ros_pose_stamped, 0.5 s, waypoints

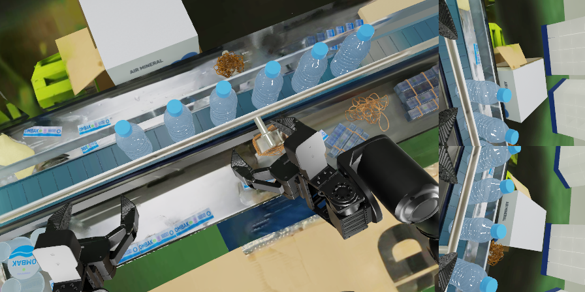R 401 -127 283, 82 18 -54, 21 -98 0, 91. L 420 181 283, 80 -26 -54, -31 -95 0, 90. Camera 227 24 989, 24 -12 -96, -45 -89 0
right_pose: {position: {x: 0.4014, y: -0.1271, z: 0.2832}, orientation: {x: -0.874, y: -0.091, z: -0.474, w: 0.052}}
right_gripper: {position: 0.0907}
left_pose: {position: {x: 0.4198, y: 0.1809, z: 0.2834}, orientation: {x: 0.868, y: -0.137, z: 0.472, w: 0.075}}
left_gripper: {position: 0.0904}

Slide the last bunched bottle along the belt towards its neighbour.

finished: true
